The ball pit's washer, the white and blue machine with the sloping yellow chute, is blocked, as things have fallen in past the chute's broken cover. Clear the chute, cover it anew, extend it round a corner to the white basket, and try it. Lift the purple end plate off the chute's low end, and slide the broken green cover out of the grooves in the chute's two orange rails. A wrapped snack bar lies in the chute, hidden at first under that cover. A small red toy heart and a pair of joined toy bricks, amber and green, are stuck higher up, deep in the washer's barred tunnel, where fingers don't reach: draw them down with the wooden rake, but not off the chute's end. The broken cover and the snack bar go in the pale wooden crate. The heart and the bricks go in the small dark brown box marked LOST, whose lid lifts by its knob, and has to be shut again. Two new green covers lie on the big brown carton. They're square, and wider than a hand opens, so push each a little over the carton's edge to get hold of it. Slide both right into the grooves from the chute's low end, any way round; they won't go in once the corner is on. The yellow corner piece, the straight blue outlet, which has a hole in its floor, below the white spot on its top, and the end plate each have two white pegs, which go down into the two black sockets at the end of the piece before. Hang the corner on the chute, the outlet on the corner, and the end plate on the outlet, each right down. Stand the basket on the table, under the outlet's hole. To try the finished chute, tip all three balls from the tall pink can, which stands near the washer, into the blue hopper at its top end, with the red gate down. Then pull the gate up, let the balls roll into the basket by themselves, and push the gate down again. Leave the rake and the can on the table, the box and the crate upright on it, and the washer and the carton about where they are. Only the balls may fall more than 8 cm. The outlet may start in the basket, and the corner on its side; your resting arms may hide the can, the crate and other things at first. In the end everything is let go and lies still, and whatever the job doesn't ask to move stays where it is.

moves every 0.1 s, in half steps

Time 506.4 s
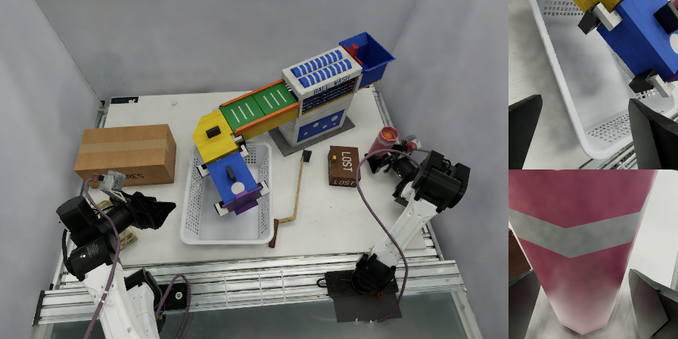C559 R608723402453502588588499547083 L439681334555526579579452460082

R498496500
hold
hold
hold
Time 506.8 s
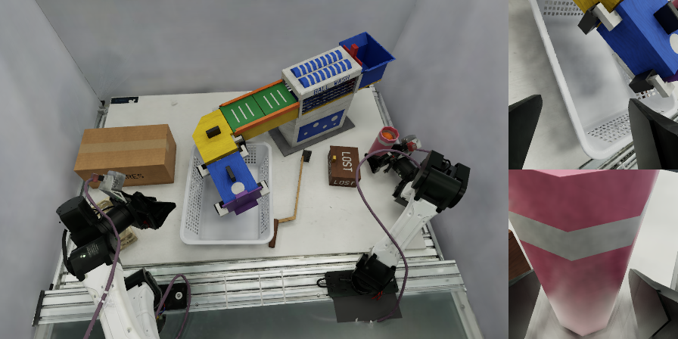C559 R608722402452502588588499548083 L439681334555526579579452460082

hold
R500500500498500502460
R500500500498500502460
R500500500498500502460
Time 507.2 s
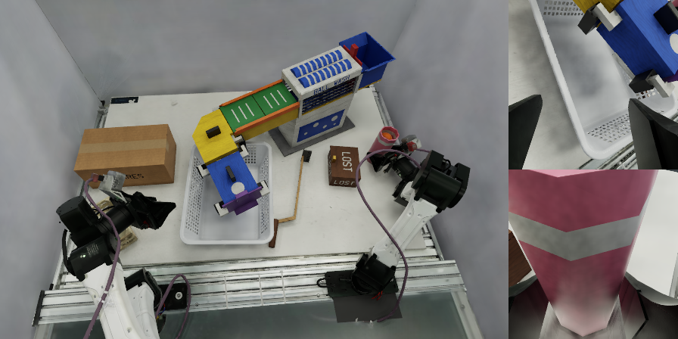C559 R608722402453502588588499547061 L439681334555526579579452460082

R500500500498500502460
R500500500500500502460
R500500500500500502460
hold
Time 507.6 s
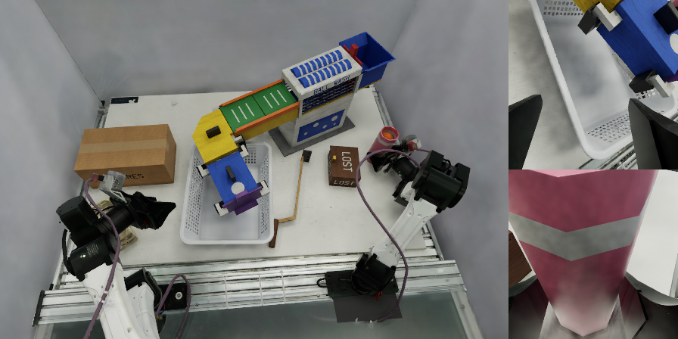C559 R608722402453502588588500547061 L439681334555526579579452460082

hold
hold
hold
R500478500
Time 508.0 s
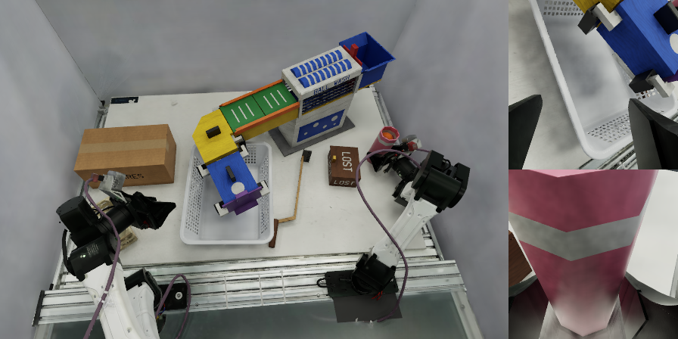C559 R608722402453502588588500547061 L439681334555526579579452460082

R500456498
R502428502498502496490
R504398504499504492490
R507358510503508482490
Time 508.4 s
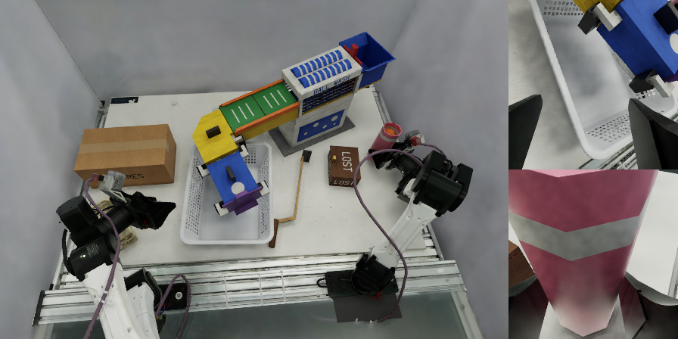C559 R608715402453503588588503547061 L439681334555526579579452460082

R511338515506510476490
R515334517502512472490
R519336519500514472490
R525344524496518468490
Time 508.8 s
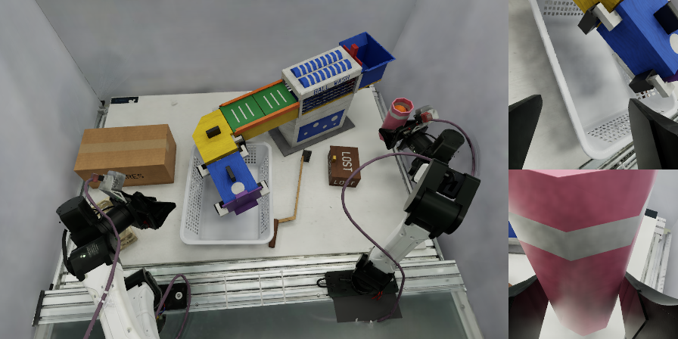C559 R610690406458505591590490542061 L439681334555526579579452460082

R524354526494520466490
R530362534493522459490
R532366538491526455490
R536366538493528451490
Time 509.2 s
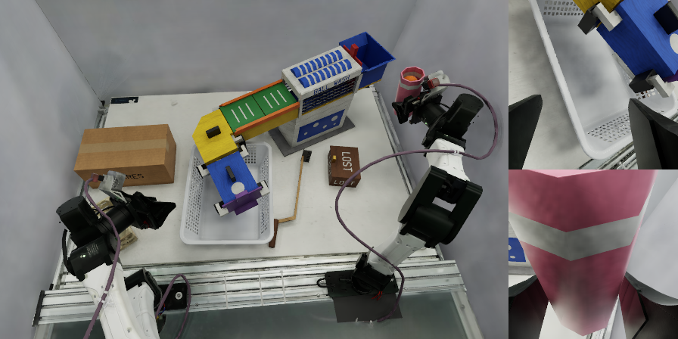C559 R614668414469512594591475533061 L439681334555526579579452460082

R536362534493528449490
R536396536493528449490
R536436540491528451490
R535488546489528453490
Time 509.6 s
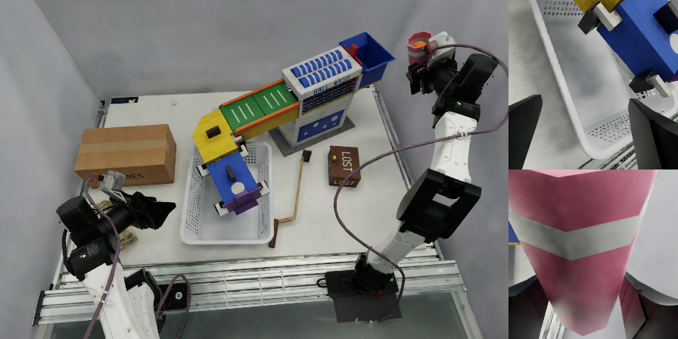C559 R617648422483516597586455522061 L439681334555526579579452460082

R535512550487528455490
R537500550491528451490
R539472549497528450490
R532450530505520456490
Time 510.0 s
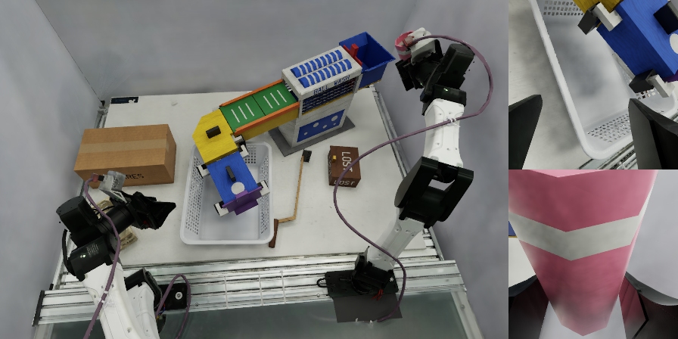C559 R620655431497527596580443518061 L439681334555526579579452460082

R530444526509518458490
R527450522509516460490
R523454519508514466490
R517466519506512470490
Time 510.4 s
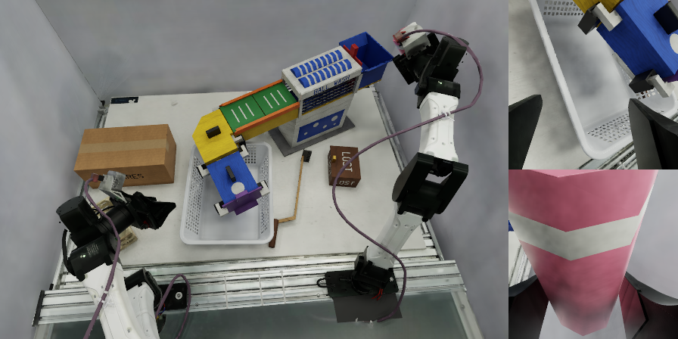C559 R623653435508527596572432513061 L439681334555526579579452460082

R511472513506510474490
R511470511508508474490
R511466511510508475490
R511464513511506477490
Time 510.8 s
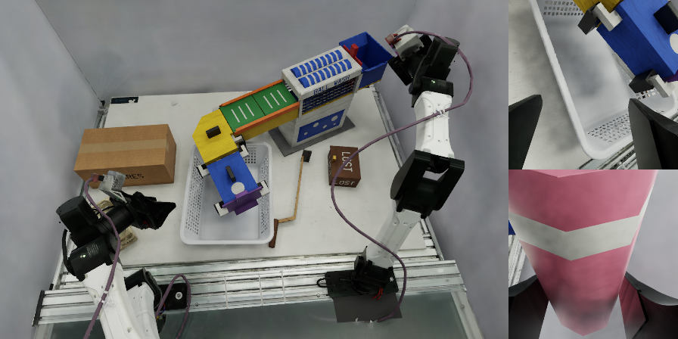C559 R623656437512529595568428513061 L439681334555526579579452460082

R511464515513506477490
R509464515513506477490
R509460511515504481490
R508456506515502483490
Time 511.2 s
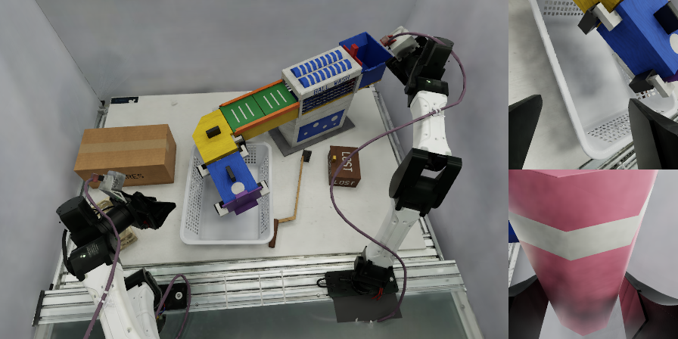C559 R623657439516529594565425512061 L439681334555526579579452460082

R508458504515500487490
R508460504513500487490
R506464502513500489490
R506464502511500489490
R506464502511500489490
R506466502511500489490
R506464502511500489490
R506464502511500489490
R504464502511500489490
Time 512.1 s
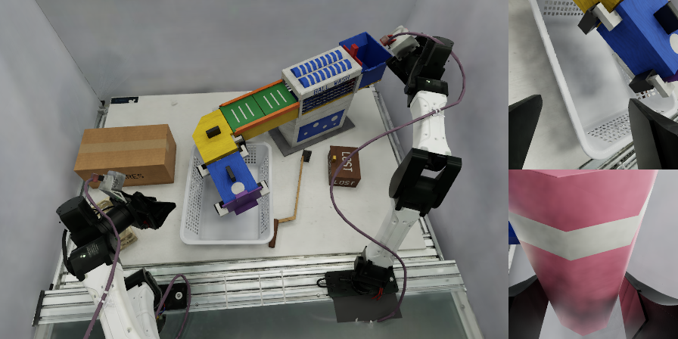C559 R624656439517528595564424511061 L439681334555526579579452460082

R504464502511500491490
R504464502513500491490
R504464502513498491490
R504466502511498491490
R504466502511498491490
R504466502511500491490
R506466502511500491490
R506464502511500491490
R504466502511500491490
R504464502511500491490
R504464502513498491490
R504464502513498491490
R504464502513498491490
R504464502513500491490
R504464502511500491490
R504466500511500491490
R504470500509500491490
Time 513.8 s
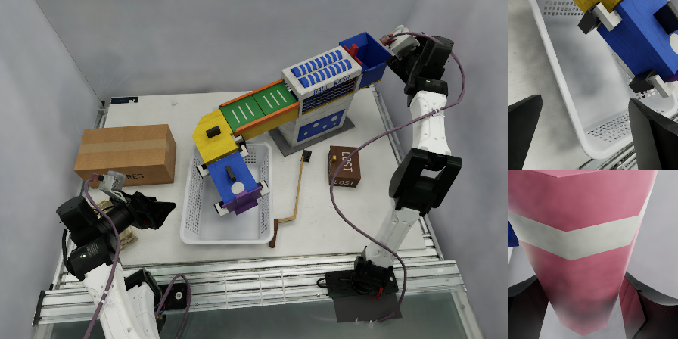C559 R624655439517526595563423510061 L439681334555526579579452460082

R504470500508500493490
R502470500508500493490
R502472500508500493490
R502470500508500493490
R502470500508500493490
R502470500508500493490
R502470500508500493490
R502470500508500493490
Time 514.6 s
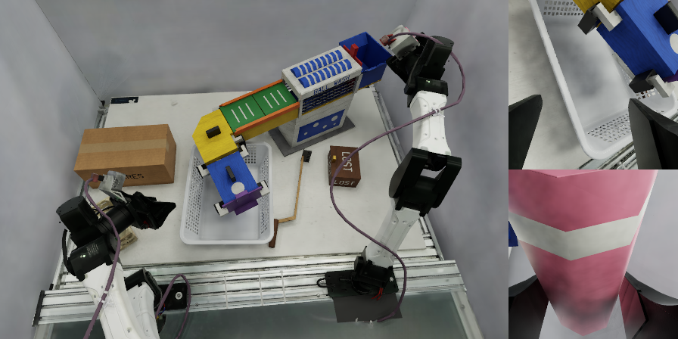C559 R624655439517526595563423510061 L439681334555526579579452460082

R502472500508500493490
R500476500508498495490
R500480498506498496490
R498486496
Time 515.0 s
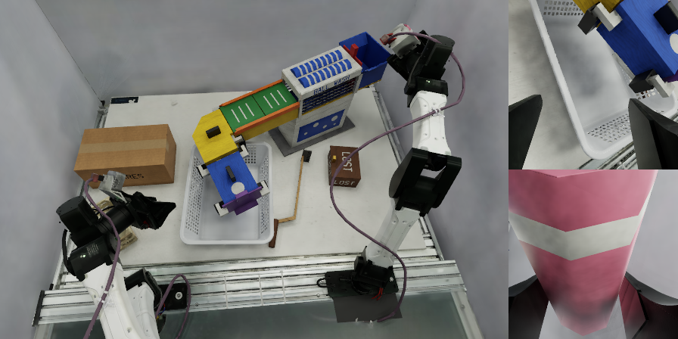C559 R625653440518523596561421508061 L439681334555526579579452460082

R498490496
R500492494
R500492494
R500492494
R498492494
R498492494
R498492494
R500492494
R500492494
R500492494
R498492494
R498492494
R498488494499500492490
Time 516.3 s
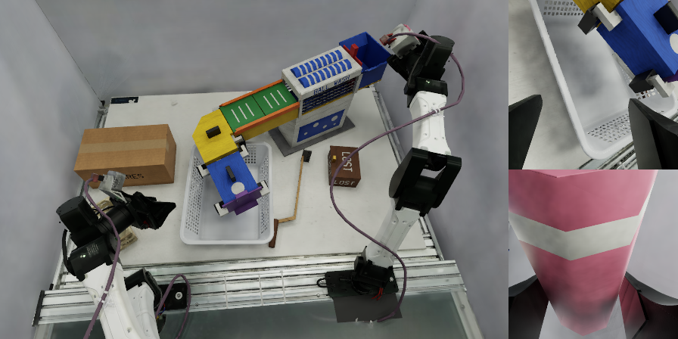C559 R625653440518523596560421508061 L439681334555526579579452460082

R500482494497500484490
R502478494494502476490
R500474494492500471490
R501472492490500467490
